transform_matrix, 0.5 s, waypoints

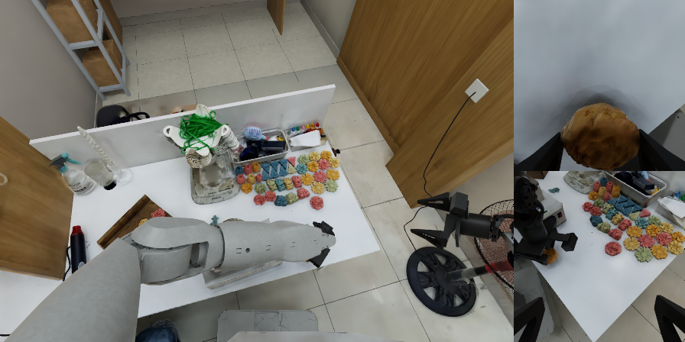R 395 -386 295, 39 73 -56, 88 -47 1, 89. L 350 -122 31, -1 0 -100, -62 -79 1, 59. Base. Head 0 60. Camera 160 59 956, 50 0 -87, 0 -100 0
right matrix: 0.258 0.884 0.389 0.395 0.502 -0.467 0.728 -0.386 0.826 0.007 -0.564 0.295; gripper: 0.089
left matrix: 0.785 -0.619 -0.013 0.350 -0.619 -0.785 -0.004 -0.122 -0.007 0.011 -1.000 0.031; gripper: 0.059
base: 0.000 0.000 0.000
head: 0.000 1.052

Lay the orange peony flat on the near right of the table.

left matrix: 0.791 -0.612 0.009 0.360 -0.612 -0.791 -0.002 -0.120 0.009 -0.004 -1.000 0.020; gripper: 0.052
